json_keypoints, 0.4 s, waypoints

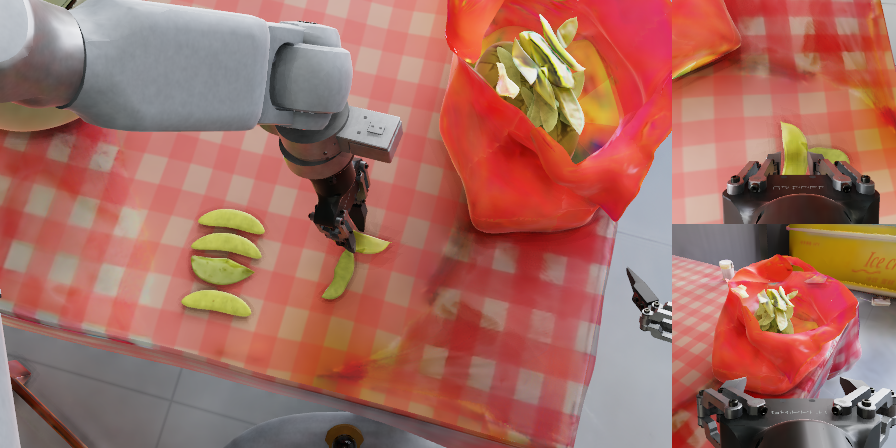R 300 -338 177, 79 22 -58, 26 -96 -1, 102. L 358 -12 32, -27 -21 -94, -91 36 19, 30. Camera 96 14 1021, 27 0 -96, 0 -100 0
{"right": {"points": [205.4, -364.2, 245.7, 283.8, -278.8, 177.4, 315.8, -396.3, 175.8]}, "left": {"points": [391.0, 13.6, 144.2, 335.2, -2.9, 36.4, 381.0, -20.9, 27.0]}}

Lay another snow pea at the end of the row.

{"left": {"points": [413.4, 95.9, 170.9, 371.2, 70.7, 58.9, 417.0, 58.5, 54.5]}}
